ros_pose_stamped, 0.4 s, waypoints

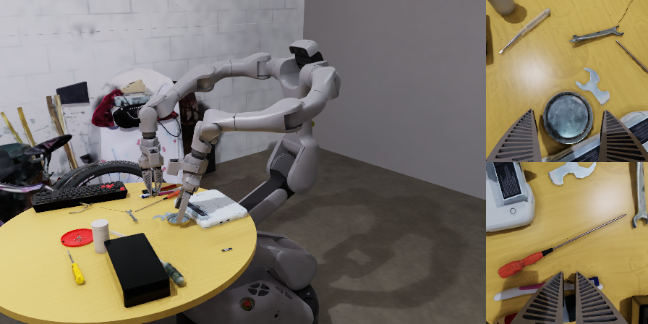R 374 -150 27, 1 5 -100, 99 -16 0, 18. L 370 104 35, 31 -13 -94, -35 -94 1, 111. Base. Camera 959 1580 816, -48 -81 -34, -86 51 0
right_pose: {position: {x: 0.3743, y: -0.1500, z: 0.0271}, orientation: {x: -0.762, y: -0.647, z: -0.021, w: 0.018}}
right_gripper: {position: 0.0178}
left_pose: {position: {x: 0.3702, y: 0.1037, z: 0.0354}, orientation: {x: 0.970, y: -0.174, z: 0.168, w: 0.034}}
left_gripper: {position: 0.1106}
base: {forward: 0.0000, left: 0.0000, turn_left: 0.000}

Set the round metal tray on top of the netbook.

right_pose: {position: {x: 0.3729, y: -0.1499, z: 0.0268}, orientation: {x: -0.762, y: -0.646, z: -0.020, w: 0.019}}
right_gripper: {position: 0.0187}
left_pose: {position: {x: 0.3700, y: 0.1038, z: 0.0313}, orientation: {x: 0.970, y: -0.174, z: 0.168, w: 0.034}}
left_gripper: {position: 0.1115}
